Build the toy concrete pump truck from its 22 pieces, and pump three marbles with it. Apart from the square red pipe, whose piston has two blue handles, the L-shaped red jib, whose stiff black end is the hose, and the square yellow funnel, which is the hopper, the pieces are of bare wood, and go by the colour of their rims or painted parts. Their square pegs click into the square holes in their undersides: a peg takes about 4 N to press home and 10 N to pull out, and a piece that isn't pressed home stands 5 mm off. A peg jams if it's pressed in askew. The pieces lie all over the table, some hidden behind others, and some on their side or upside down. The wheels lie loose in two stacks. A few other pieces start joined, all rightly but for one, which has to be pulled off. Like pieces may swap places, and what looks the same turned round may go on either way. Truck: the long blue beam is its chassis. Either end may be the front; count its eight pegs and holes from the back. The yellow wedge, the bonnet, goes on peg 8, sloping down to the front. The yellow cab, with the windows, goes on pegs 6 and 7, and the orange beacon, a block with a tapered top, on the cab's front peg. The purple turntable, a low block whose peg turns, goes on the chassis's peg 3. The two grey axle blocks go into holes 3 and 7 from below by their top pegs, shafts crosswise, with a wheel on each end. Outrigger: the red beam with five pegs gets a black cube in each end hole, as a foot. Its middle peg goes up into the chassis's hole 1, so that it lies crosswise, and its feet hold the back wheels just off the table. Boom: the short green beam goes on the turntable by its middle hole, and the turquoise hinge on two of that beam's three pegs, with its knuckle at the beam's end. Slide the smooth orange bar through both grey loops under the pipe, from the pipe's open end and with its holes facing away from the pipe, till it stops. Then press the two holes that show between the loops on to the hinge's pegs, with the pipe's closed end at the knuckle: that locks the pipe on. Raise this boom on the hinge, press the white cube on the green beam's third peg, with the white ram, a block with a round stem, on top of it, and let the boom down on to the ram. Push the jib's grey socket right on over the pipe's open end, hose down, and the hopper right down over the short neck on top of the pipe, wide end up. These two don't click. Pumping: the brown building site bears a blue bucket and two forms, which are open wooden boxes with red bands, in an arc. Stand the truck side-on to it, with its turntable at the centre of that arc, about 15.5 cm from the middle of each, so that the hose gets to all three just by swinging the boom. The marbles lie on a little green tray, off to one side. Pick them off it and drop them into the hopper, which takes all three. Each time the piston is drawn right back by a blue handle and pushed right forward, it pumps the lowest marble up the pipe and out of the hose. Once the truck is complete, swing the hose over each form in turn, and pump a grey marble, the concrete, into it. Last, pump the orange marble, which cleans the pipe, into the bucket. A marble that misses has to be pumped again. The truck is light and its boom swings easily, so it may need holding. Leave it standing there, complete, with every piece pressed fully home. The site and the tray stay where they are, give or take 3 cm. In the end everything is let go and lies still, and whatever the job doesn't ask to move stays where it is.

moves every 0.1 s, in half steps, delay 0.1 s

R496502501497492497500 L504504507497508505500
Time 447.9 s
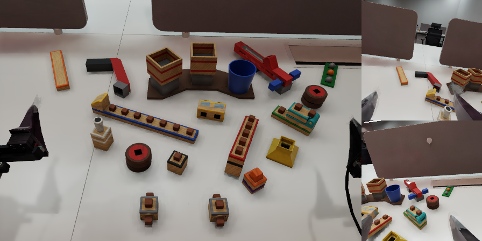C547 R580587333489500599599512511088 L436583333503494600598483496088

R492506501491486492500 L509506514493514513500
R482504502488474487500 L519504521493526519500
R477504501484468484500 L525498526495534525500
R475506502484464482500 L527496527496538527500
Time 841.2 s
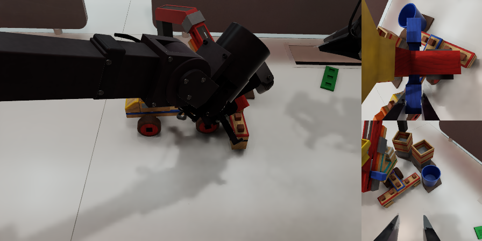C547 R565575367436562545559502581026 L516594355518568571549557434016

L480482517503494501490
L480480515504494501490
L478480515504494501490
L478480517505494503490
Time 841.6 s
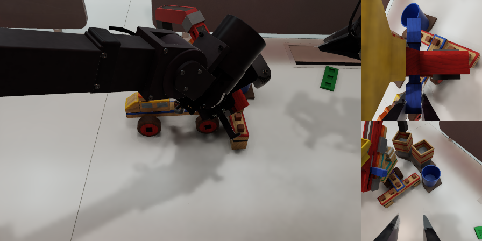C547 R565575367436562545559502581026 L515593357518568571549556433016

L478478517505494503490
L478478517503494503490
L478480517503494501490
L480480515504496501490
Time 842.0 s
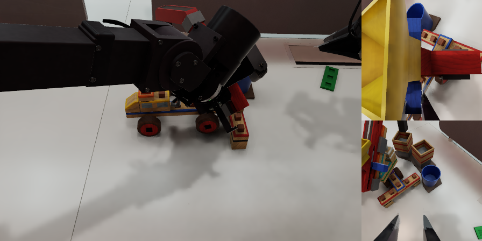C547 R565575367436562545559502581026 L514591359518568571549556434016

L480480515505496503490
L478480515505494503490
L478478517504494501490
L478478517503494501490
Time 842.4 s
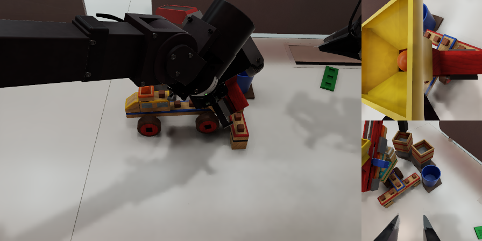C547 R565575367436562545559502581026 L512590360518568571549556433016

L478478515503494503490
L480480515505494503490
L480480515504494501490
L480478515504494501490
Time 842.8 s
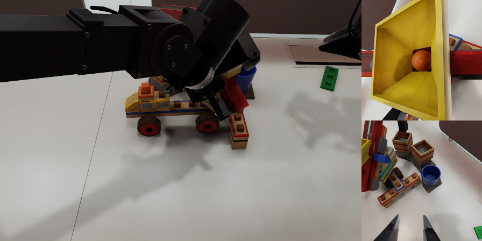C547 R565575367436562545559502581027 L511589362518568571549556433016

L476476516505494503490
L476478516505494503490
L478478515503494503490
L478478515503494501490
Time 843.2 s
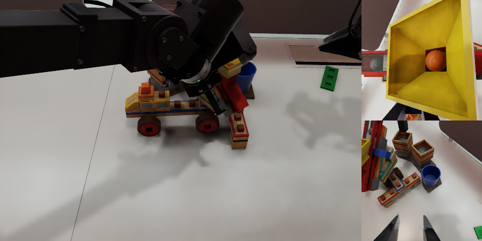C547 R565575367436562545559502581027 L509587364518568571549557434016

L480478515503494501490
L481480512503494501490
L481480512504494501490
L483480514
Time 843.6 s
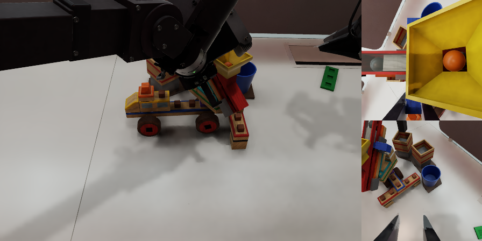C547 R565575367436562545559502581027 L508585366517568571549556434016

L481480514
L480478515505496503490
L480478515503496503490
L480478515503494501490
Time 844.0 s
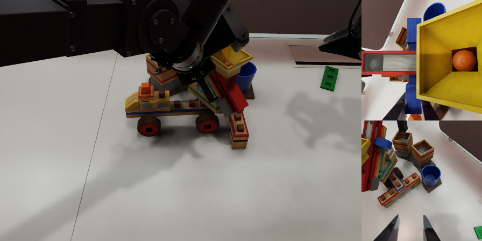C547 R565575367436562545559502581027 L507584367518568571549557434016

L481478514504494501490
L485482511
L483482512
L481480514
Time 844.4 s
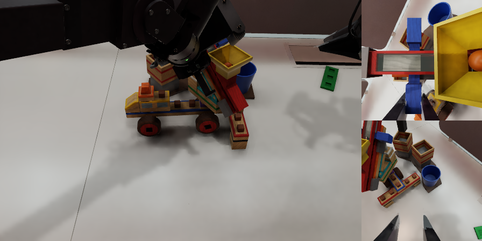C547 R565575367436562545559502581027 L505582369517568571549557434016

L481478514
L483478514
L485480511
L485480511
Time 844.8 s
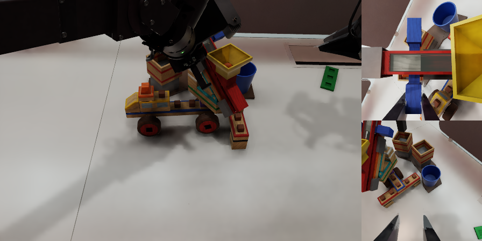C547 R565575367436562545559502581027 L503580371517568572549557434016

L485482511
L488484508
L491488505
L491488505
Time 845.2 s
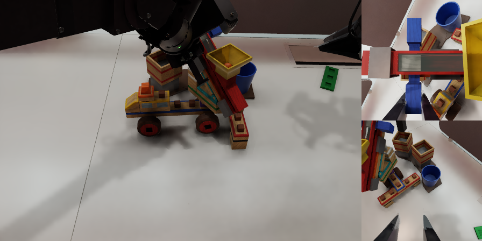C547 R565575367436562545559502581027 L503579372517568572549557435016

L491488505
L492488502
L492488502
L492490502
L494492502
L496494501
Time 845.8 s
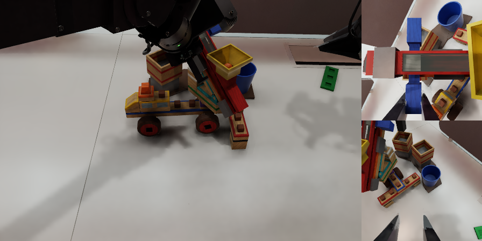C547 R565575367436562545559502581027 L502578373516567572550558435016

L496496499
hold
hold
hold
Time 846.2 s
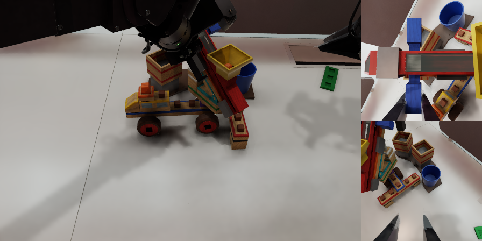C547 R565575367436562545559502581027 L501578373515567573550558436016

hold
hold
hold
hold
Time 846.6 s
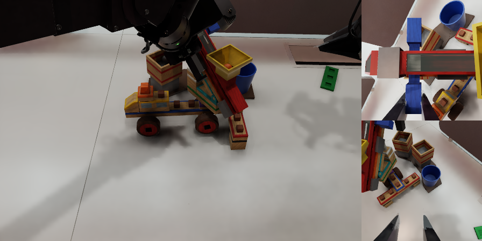C547 R565575367436562545559502581027 L501578373515567573550558436016

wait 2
L506504498500502500490
L511508494500504500490
L511510494500506500490
L512514492498508501490
L513516489498510501490
L513518489496510501490
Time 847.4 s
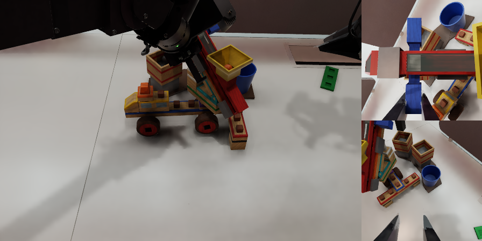C547 R565575367436562545559502581027 L501578372516565574550559437016

L515520487496510501490
L518524484496512501490
L519524486494512502490
L517524486494514502490
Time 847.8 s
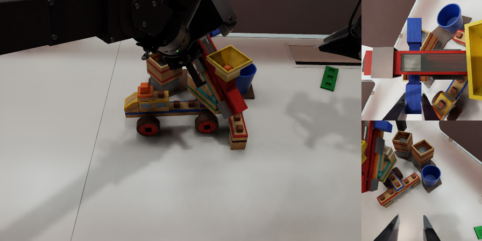C547 R565575367436562545559502581027 L503579371518565574548559436016

L518524484494516502490
L517522486494514502490
L516522484494514502490
L515524483494516502490
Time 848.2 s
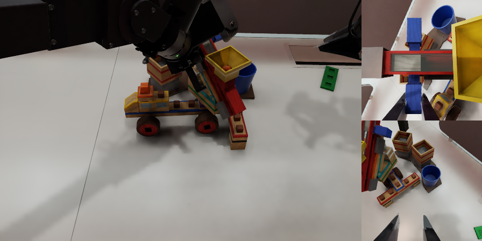C547 R565575367436562545559502581027 L504581370522565573545559433016

L516522484494514502490
L515524483494516502490
L515526481496516501490
L515524483494516502490
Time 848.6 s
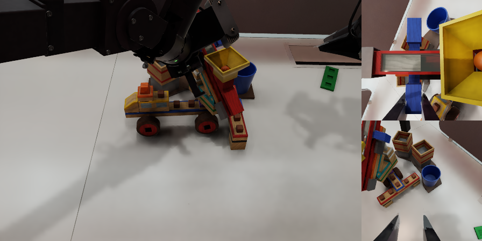C547 R565575367436562545559502581027 L505583369526565572541560431016

L514522483494516502490
L513524481494518502490
L514522483494516502490
L512522484494514502490
